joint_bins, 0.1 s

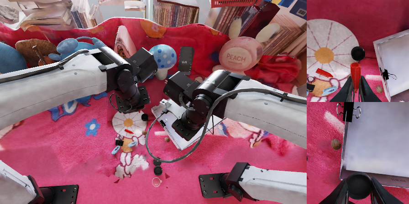R joints 41 80 60 -68 0 0, 174 -159 99, 1 1 -100, 65 -76 0, 30. L joints -49 110 92 -61 1 -62, 266 -1 106, 11 -16 -98, 21 -96 19, 10. Camera 35 -26 547, 50 -7 -86, -7 -100 4

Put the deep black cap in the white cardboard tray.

118 128 128 127 127 124 0 125 136 139 127 128 125 0
